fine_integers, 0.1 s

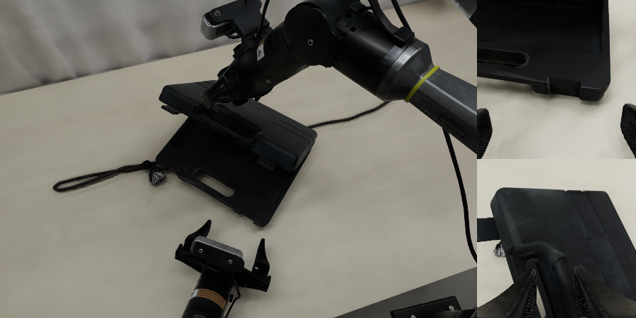R 417 -39 244, 41 34 -84, 46 -88 -13, 28. L 234 1 45, 76 -45 -47, -52 -85 -4, 99. Camera 80 27 656, 45 -10 -89, -22 -98 0
41651,-3901,24361,-27263,-6133,-7276,2818,23440,56,4501,23953,-7032,14630,9859

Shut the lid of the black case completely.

41661,-4220,23954,-27061,-6397,-7101,2773,23454,-6,4575,23924,-6834,14598,9922
